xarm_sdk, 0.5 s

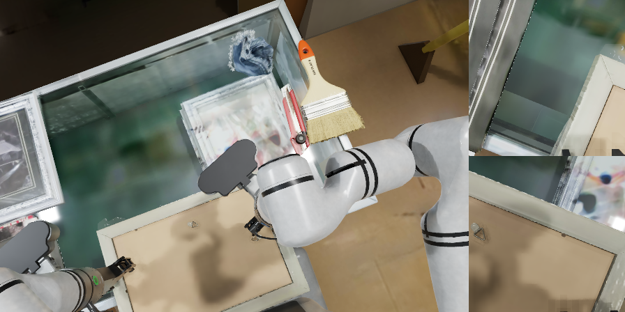R 248 -61 56, -5 2 -100, 39 -92 -3, 43. L 241 234 54, -5 -1 -100, 38 -92 -1, 44. Camera 248 1 755, 18 -7 -98, -36 -93 0
right.set_servo_cartesian([248.1, -61.1, 55.8, -178.2, 2.0, 23.1])
right.set_gripper_position(593)
left.set_servo_cartesian([241.1, 234.1, 54.3, -179.4, 2.7, 22.5])
left.set_gripper_position(600)

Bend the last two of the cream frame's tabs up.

right.set_servo_cartesian([273.8, -45.5, 54.2, -177.7, 1.7, 42.9])
right.set_gripper_position(606)
left.set_servo_cartesian([270.1, 217.6, 54.9, -178.3, 1.9, 42.6])
left.set_gripper_position(609)
